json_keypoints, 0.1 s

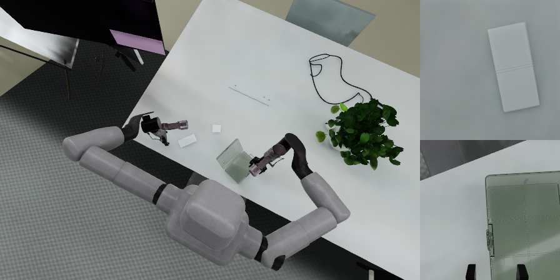R 311 -114 96, -44 19 -88, 38 92 1, 39. L 250 405 68, 6 -7 -100, -78 -63 0, 62. Camera 86 38 1271, 21 11 -97, 45 -89 0
{"right": {"points": [363.6, -136.8, 201.4, 299.5, -141.0, 95.8, 322.3, -86.2, 96.4]}, "left": {"points": [242.8, 413.8, 187.4, 217.6, 379.0, 68.0, 281.4, 430.6, 67.8]}}

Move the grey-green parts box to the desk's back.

{"right": {"points": [367.7, -135.0, 202.0, 304.8, -144.4, 96.1, 323.5, -89.1, 96.2]}, "left": {"points": [242.8, 414.7, 187.0, 217.2, 379.5, 67.7, 281.7, 431.9, 67.4]}}
